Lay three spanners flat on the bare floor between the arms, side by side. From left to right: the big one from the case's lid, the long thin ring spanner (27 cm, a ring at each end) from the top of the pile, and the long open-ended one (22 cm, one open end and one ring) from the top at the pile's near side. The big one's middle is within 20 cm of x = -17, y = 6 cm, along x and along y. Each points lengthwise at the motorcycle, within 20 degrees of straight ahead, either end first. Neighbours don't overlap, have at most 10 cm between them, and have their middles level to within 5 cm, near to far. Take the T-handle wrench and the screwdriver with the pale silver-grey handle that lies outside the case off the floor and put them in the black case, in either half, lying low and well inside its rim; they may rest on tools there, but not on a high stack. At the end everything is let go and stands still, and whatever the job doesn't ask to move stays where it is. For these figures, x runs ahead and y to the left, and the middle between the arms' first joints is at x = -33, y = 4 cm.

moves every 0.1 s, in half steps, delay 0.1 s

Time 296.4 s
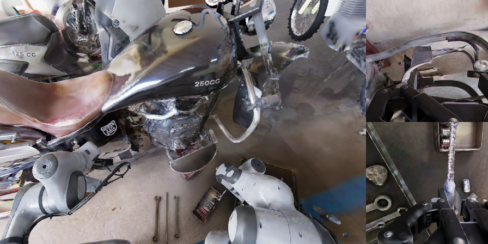C550 R574763348487598511431482571019e557617265 L407686347498588548400500495089e428644198

R621478490481574485490
R626482502479578487490
R637486513481586491490
R645492521482590493490
R654498536486594497490
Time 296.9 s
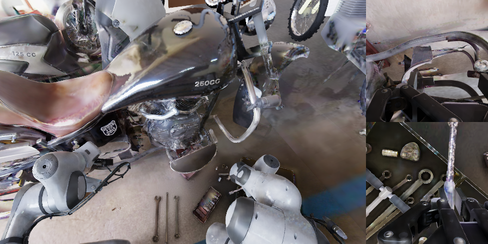C550 R598759345498600504471495596019e556617267 L407686347498588548400500495089e428644198

R657502546490596497490
R650504564492588499490
R642508575492582499490
R623510588494568500490
R606512597494560498490
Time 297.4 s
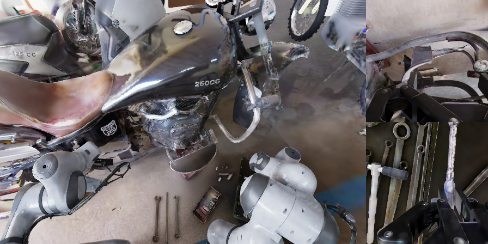C550 R625759353499600502526498597019e568620281 L407686347498588548400500495089e428644198

R588520594494546498490
R576528589494538498490
R559542574494526498490
R546552559496520498490
R529556542496512498490
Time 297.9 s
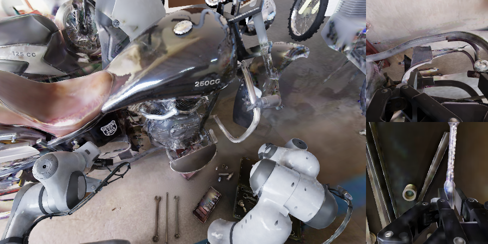C550 R640764367499600501548500588019e579627295 L407686347498588548400500495089e428644198

R518556531498508498490
R510546525500506496490
R509536521500506496490
R505522518502506496490
R505510518502506494490
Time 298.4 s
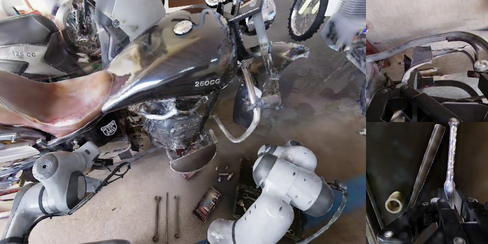C550 R642775369497600499550503586019e585633303 L407686347498588548400500495089e428644198

R505502518502506494490
R505502518502504494490
R505500518502504494490
R505500516502504494490
R505500516502504494490
R503500516502504494490
R503500516502504494490
R503500516502504494490
R503500516502504494490
R503500516502504494490
R503500514502504496490
